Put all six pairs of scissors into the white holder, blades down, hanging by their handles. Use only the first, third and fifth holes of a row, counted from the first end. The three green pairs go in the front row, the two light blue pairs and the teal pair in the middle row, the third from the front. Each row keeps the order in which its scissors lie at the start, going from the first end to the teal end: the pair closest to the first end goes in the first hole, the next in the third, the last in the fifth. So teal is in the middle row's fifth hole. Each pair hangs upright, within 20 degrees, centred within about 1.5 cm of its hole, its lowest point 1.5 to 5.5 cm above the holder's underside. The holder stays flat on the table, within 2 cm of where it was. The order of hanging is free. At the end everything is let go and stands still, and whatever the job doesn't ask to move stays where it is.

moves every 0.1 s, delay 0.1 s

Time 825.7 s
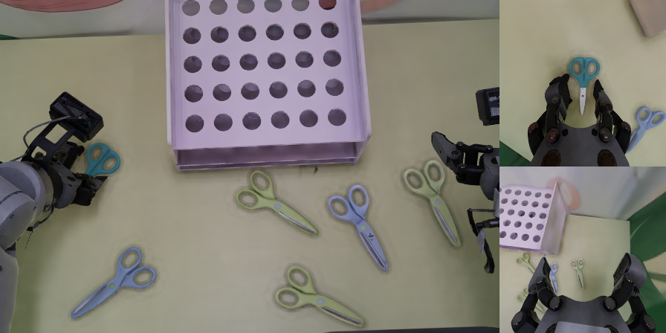C576 R573706319488558581598497517121e586701196 L441757315527588539583499444041e426692212

R477502495500499501460 L498500496499500501460
R468502493499497502460 L499500497499500500473
R466502492499495503460 L499500499500500500482
R466502492499493503466 L499500500500500500482
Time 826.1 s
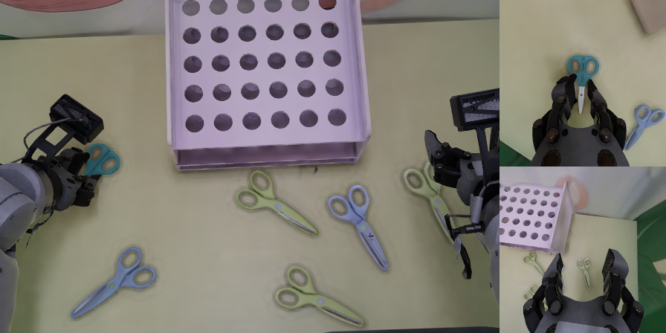C576 R563707317484558580598499521062e584701195 L441757314527588538583499444019e426692212

R467503492499493504481 L499500500500500500483
R467502492499491505494 L499493500
R466502492498489505500 L500487499
R467502492498488506500 L504477500502499499490
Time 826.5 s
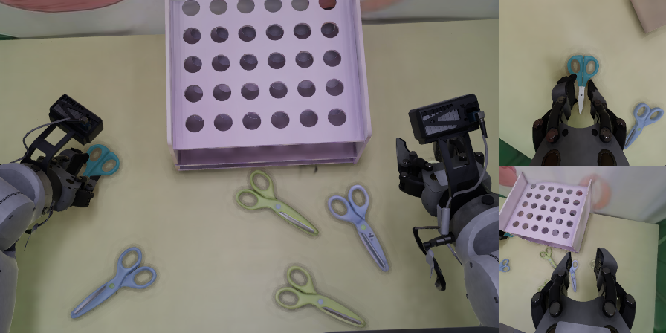C576 R549708314470558576594505533043e582701195 L441755313527589538583499444019e426692210

R467502493498487507500 L508472499504499499490
R469502494498485507500 L512469498509500498490
R469501495498484507500 L516470496512500496490
R470501495498484507500 L518472493515499495490
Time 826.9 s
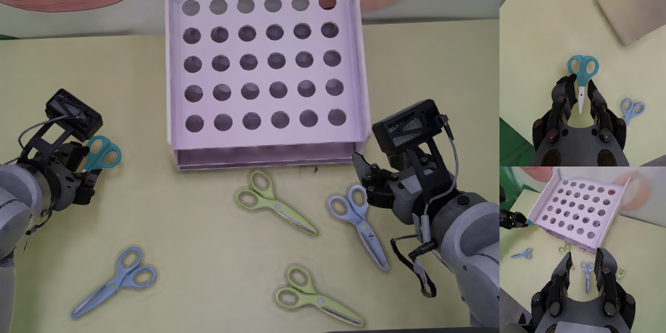C576 R535708310448556565583517553043e583702198 L445743313529583547583503444019e427692203

R470502495497484508500 L519473493518499494490
R470502495497484508500 L520475491518499493490
R470501496498484507500 L520476490518498494490
R469501496498484507500 L522477490518498494490
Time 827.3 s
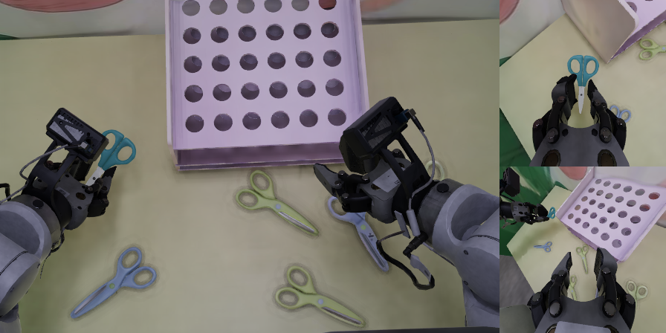C576 R522709307428550547565528570043e583702204 L453732311534564569585511448019e429692189

R469501496498483507500 L523478489518499493490
R469501497498485507500 L523480490518499494490
R469500498498486506500 L523482490517499494490
R467499498498487506500e499496525 L522485490517500493490
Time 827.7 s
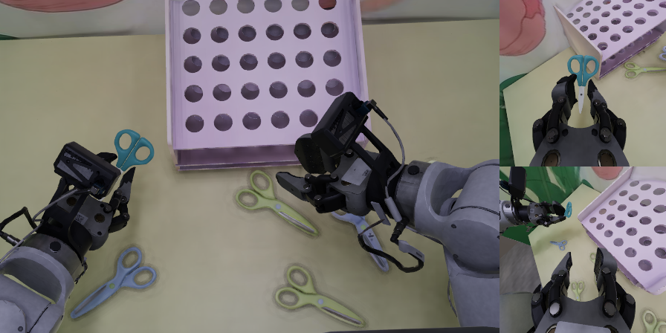C576 R509709305414543528545536582043e582701213 L462722308537540584587517453019e434691177

R467499499498489505500e497495524 L520487491518500494490
R468500499499491504500 L518491491517499494490
R467498499499492504500 L518492492517499493490
R467496500499493504500 L515494494515499494490
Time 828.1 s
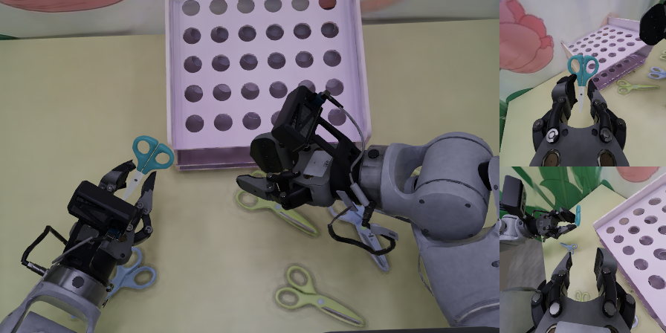C576 R496709304409538515531540586043e579699222 L469716305539512592589522460018e438689171

R469496502499494503500 L514496495512500496490
R471495503499496502500 L511496496508500497490
R474494504 L509497497505500498490
R484496502 L506497499503500499490
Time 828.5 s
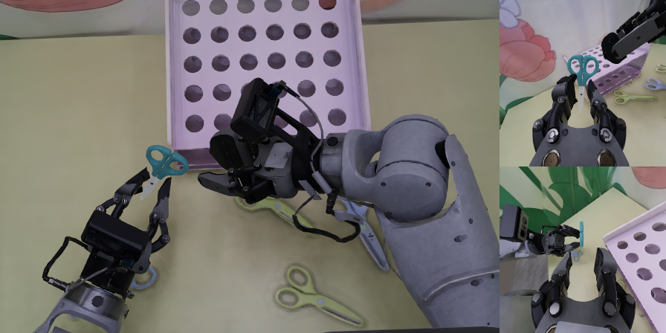C576 R485708305407536509525542587043e574698227 L473715303539498592590523463018e440689170

R487496502e497497508 L503499500
R487497504e497496509
R489498504
R491498503 L500498501
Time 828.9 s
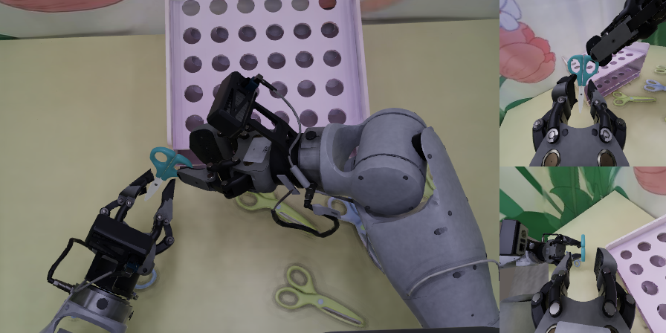C576 R480707306407536509524542587043e571697230 L474715303539498592590523463018e441690170

R491497503 L500498501
R492497503
R493498502
R494498502
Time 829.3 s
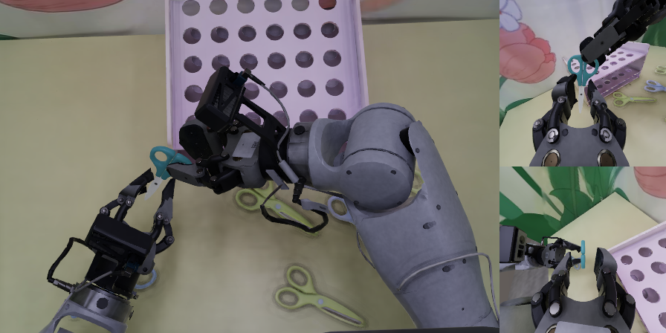C576 R477706307407535509524542587043e569696231 L474715303539497592590523463018e441690170

R493498502
R494497503
R496498501
R498499501
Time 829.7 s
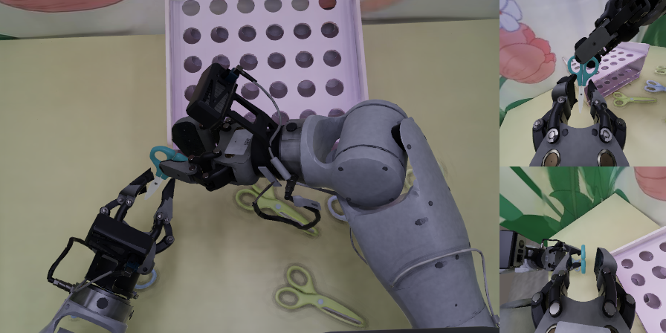C576 R475706308407535509524542587043e568696232 L474715303539497592590523463018e441690170

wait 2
R499501500501500502500
R499502499501501504500
R500505497501502504500
R501506497500503504500
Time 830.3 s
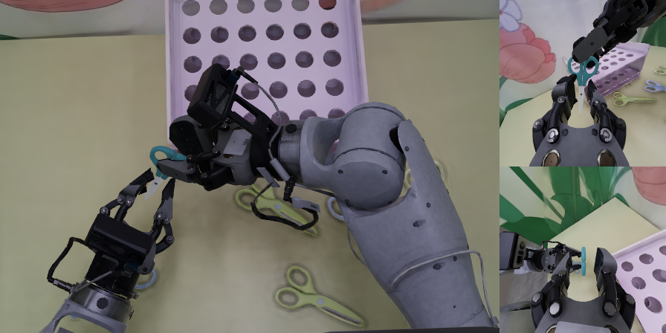C576 R475706307406531511524542588043e568696231 L474715303539497592590523463018e441690170

R501504498500502503500
R501503499
hold
hold
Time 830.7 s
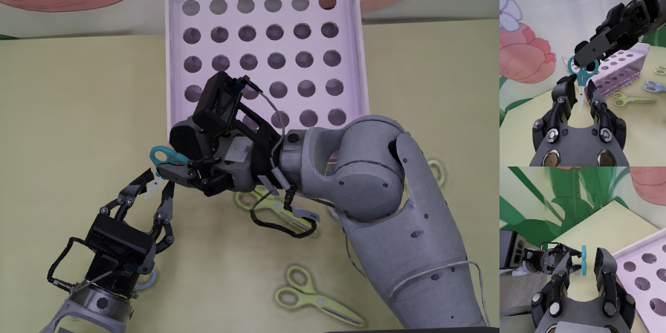C576 R475707307405529512524542587043e568697228 L474714303539497592590523463018e441690170

hold
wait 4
R500500501500500500460
R500500501500500500460
R500500500500500500472
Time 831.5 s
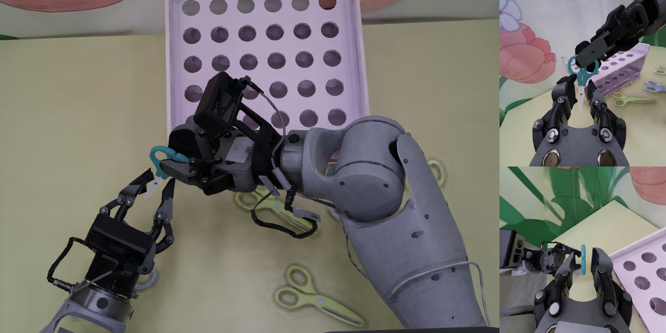C576 R475707307405529512524542587018e568697228 L474714303539497592590523463018e441690170

R500500500500500500492
R500500501500500500493
R500500501500500500493
L500500499500500500525
L500500499500500500525
L500500500500500500520
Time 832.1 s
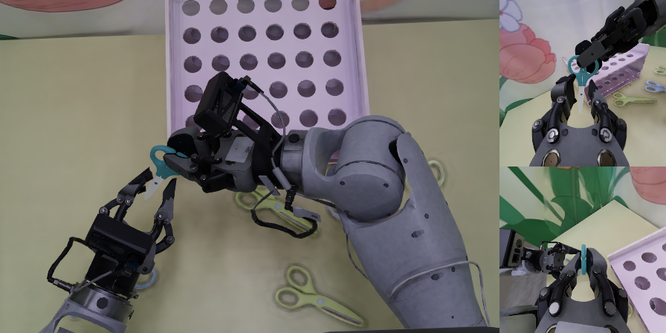C576 R475707307405529512524543587008e568697228 L474714303539497592590523463029e441690170

L500501500500500500505
hold
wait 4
L496502491
L491504481
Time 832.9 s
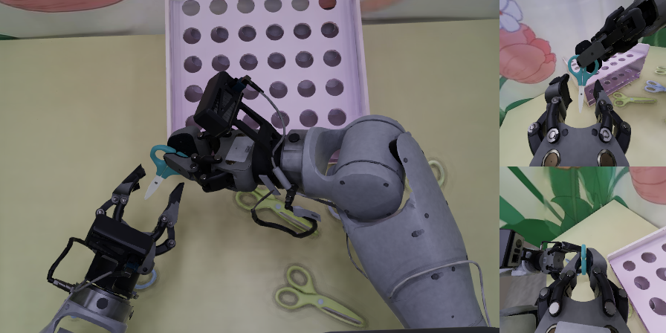C576 R475707307405529512524543587008e568697229 L474714302539496592590523463042e440689169

R502494504501501499493 L486510475495500502500
R503489509501502498493 L484513475492501503500
R506481517503504496493 L483514476488503506500
R509476523504506495493 L482517477483504508500
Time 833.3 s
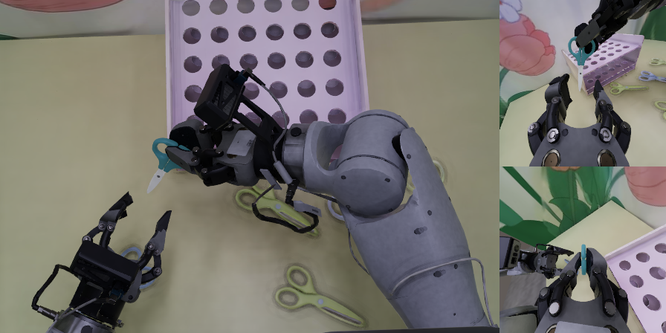C576 R477704311407532516529541587008e568696230 L468720292540508591588523459042e436683162

R510474527505509493493 L482515477483504508500
R510476529506511491493 L482514478484504508500
R504483516504506495493 L489508487490503505500
R504486516505507495493 L488507487490503505500
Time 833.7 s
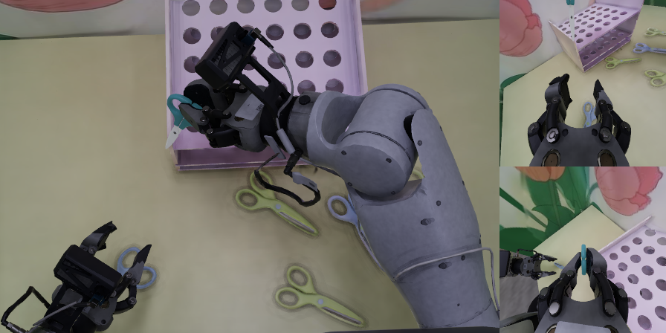C576 R481696321413540530543532584008e567694235 L462725285543531585584521450042e430677157

R509489525506512490493 L485513482485504506500
R505488517505507494493 L488508488491502505500
R504490517505507494493 L488508488491502505500
R509495526506512490493 L486515482485504507500
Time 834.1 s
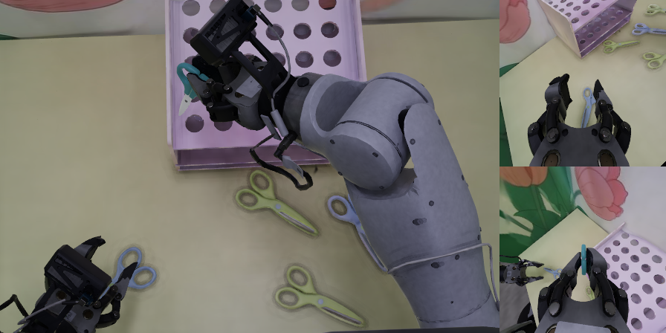C576 R485694330424547545559521578008e566693238 L458730278544548576580517443042e426675156

R508495528507512490493 L483518482483505508500
R507500525506511491493 L485519485483505508500
R507507521504509492493 L488520489483504508500
R505509517503506493493 L492518493485504508500
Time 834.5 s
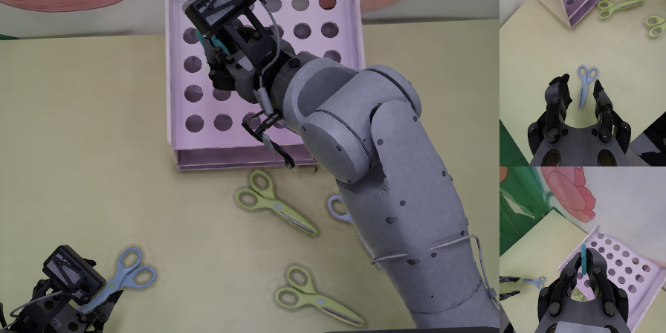C576 R489694342440552561573505568008e565691241 L451739271541571557575509435042e421674159

R502507510502503496493 L497510498491503505500
R500508506501502498493 L499510499491503504500
R501510506 L499513497488504505500
R501510505500501499493 L499510499490504504500
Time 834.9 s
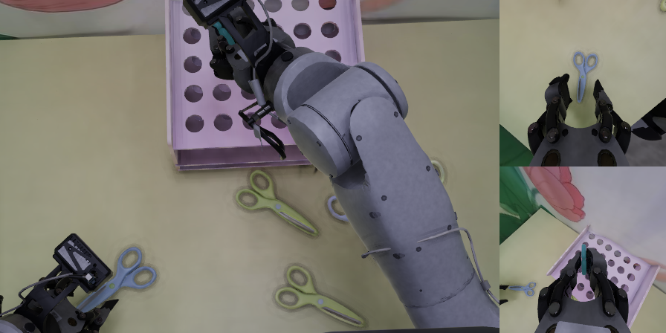C576 R490697346445553564576501565008e565690242 L450745269537583542572503431042e418677165

R501509503 L500507501494503503500
R500508502 L500508500495502503500
R500508501 L500507500495501502500
R500508500 L500505501496501502500e492500510
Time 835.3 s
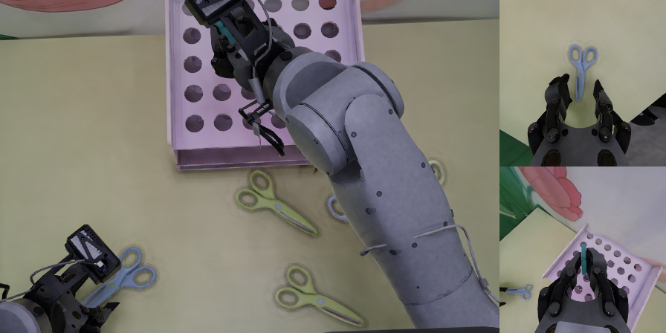C576 R491700347445553565577501564008e565690242 L450748269535587534570499429042e416679170

R500508500 L500505501e493499506
R500509499 L500506499
R500509498 L499507499
R500507498 L499504499
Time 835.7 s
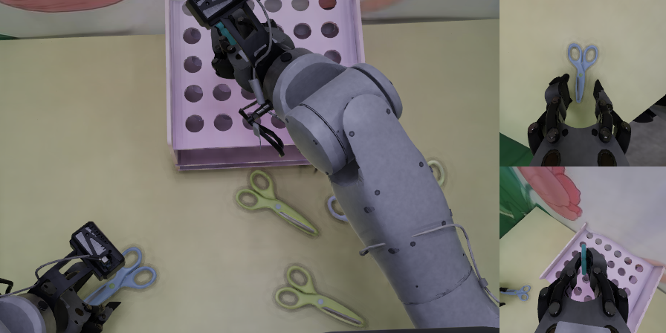C576 R491702348445553565577500564008e565690242 L450750269534588532570499428042e415680173

R500504499
R500503499
R500502499
R500502499
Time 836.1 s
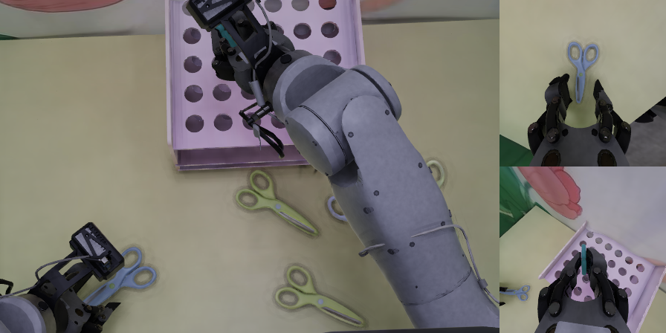C576 R491703347445553565576500564008e565690241 L450750269534588532570499428042e415680173

R500502499
R499501499
R499501499
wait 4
R500502499 L500502502
R501503499 L500505503
R501503500 L500506504
R501503500 L500506503
R501505500 L501506502
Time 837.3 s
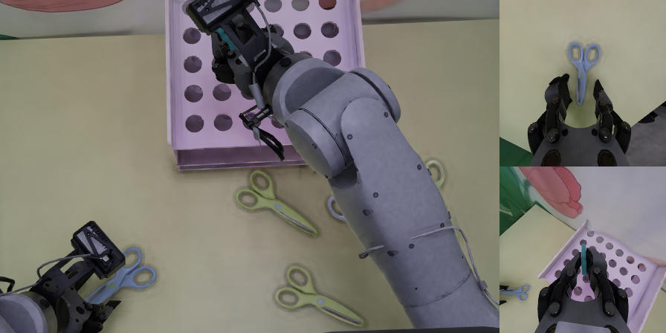C576 R491704347445553565576500564008e565690241 L450752270534588532569499428042e415680174

R501507500 L501507501
R500507501 L501506500
R500507501 L500506500
R500507501 L500506500
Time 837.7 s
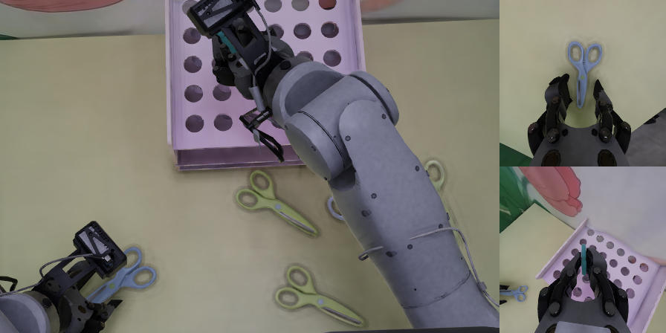C576 R491707347445553565576500564008e565691241 L450755270534588532569499428042e416681174

R500507500 L501507501
R500506500 L501505501
R500503500 L501502500e496498501
Le496497501
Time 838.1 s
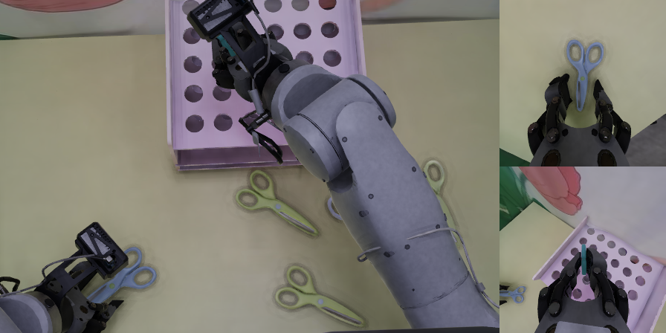C576 R490709347445553565576500564008e565691240 L450757270534588532570499428042e416681175

hold
hold
hold
R500506502500500499493 L499500501501500499460
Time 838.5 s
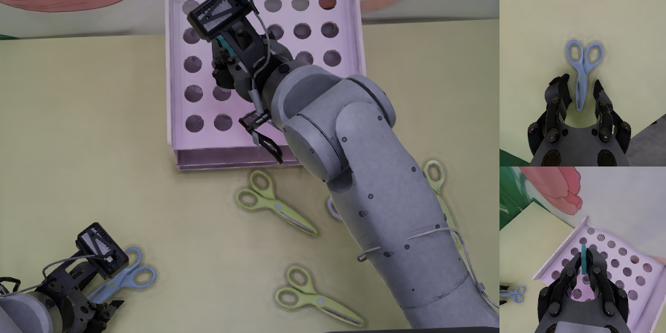C576 R490709347445553565576500564008e565691241 L450757270534588532569499428042e415681175

R499512504499500498493 L499500501501500499460
R497517504497500497493 L498501499500500500472
R496516504497500497493 L499501499500500500483
R496512503498500498493 L499501500500500500483
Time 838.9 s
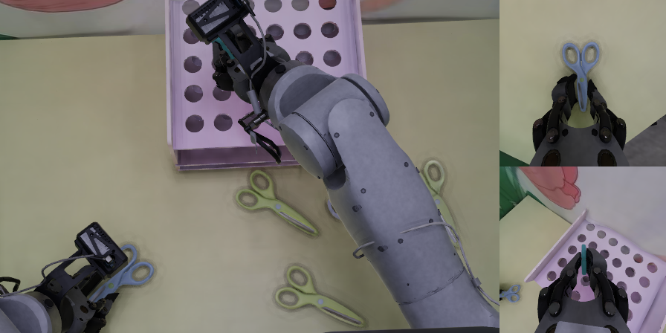C576 R490716349447557563577499564008e564690242 L450757270535588533569499428018e415681175

R497510503498500499493 L499501500500500500483
R497508502498500499493
R497507502
R497505501499500499493
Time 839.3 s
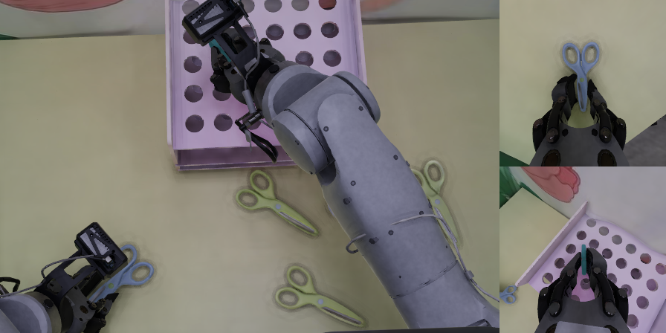C576 R490720349449560562577500564008e563689243 L450757270535588533569499428018e415681175

R498503501
R498502501
R499503501
R499505501
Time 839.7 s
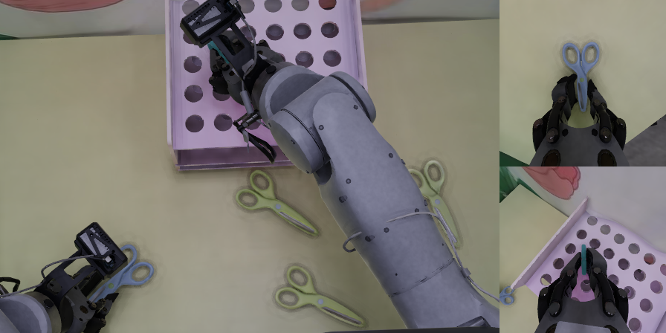C576 R489722349449561561577500564008e563688243 L450757270535588533569499428018e415681175

R499504501
R498502500
hold
hold
